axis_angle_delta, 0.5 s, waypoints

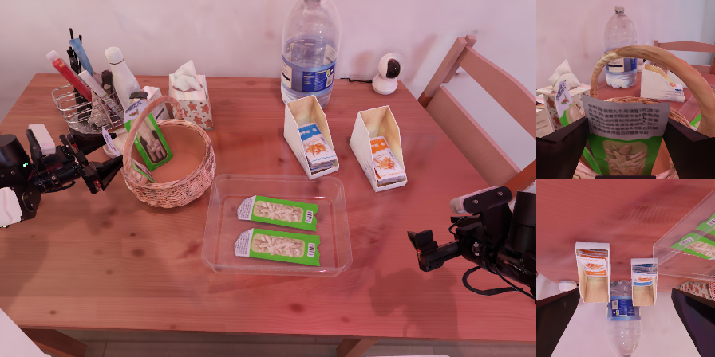R 253 -295 168, 67 22 -71, -30 95 1, 87. L 450 290 176, 59 -80 -11, -80 -59 -1, 67. Camera -20 0 696, 59 -2 -80, -3 -100 0

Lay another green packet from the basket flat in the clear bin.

right position: 0.0 0.0 0.0; rotation: 0.50 0.78 -0.38 0.2; gripper: 8.7
left position: -0.7 1.4 9.9; rotation: -0.52 0.85 -0.06 1.1; gripper: 5.0
